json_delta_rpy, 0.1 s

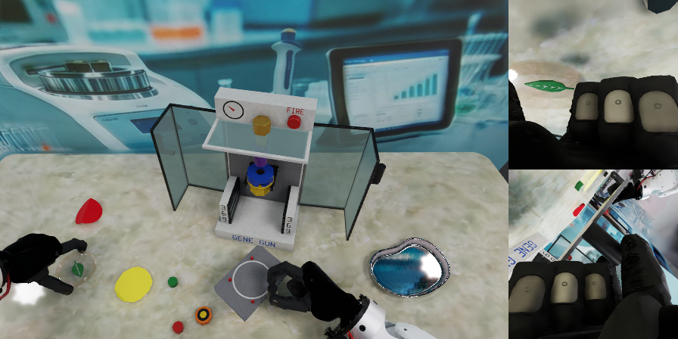R 336 -51 120, -12 99 -1, -99 -12 0, 16, tips -31 -112 210, -32 -150 208, -15 -109 143, -2 -110 132, 8 -111 124. L 424 415 29, 2 -42 -91, 100 7 -1, 75, tips -52 78 210, -50 179 210, -10 112 139, 3 112 130, 13 114 120. Camera 74 -14 715, 70 0 -72, -1 -100 0

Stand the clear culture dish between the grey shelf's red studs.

{"right": {"grip": 0.00}, "left": {"position": {"x": 2.8, "y": -16.8, "z": 7.0}, "rotation": {"roll": 0.0, "pitch": -0.2, "yaw": -1.2}, "grip": 0.67}}
